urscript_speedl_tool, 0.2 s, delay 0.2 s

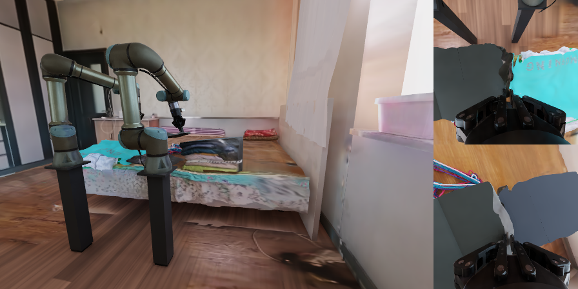R -276 152 1411, 27 96 -2, 82 -24 -52, 11. L -663 107 1516, 0 100 -1, -98 1 22, 11. Camera 438, 0 18 98, 100 0 0

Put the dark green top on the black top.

speedl(in_tool([-0.017, -0.052, 0.014, -0.02, -0.01, -0.04]), a=5) # right
rq_move(255) # right
speedl(in_tool([0.001, 0.053, 0.022, 0.00, 0.00, 0.00]), a=5) # left
rq_move(254) # left
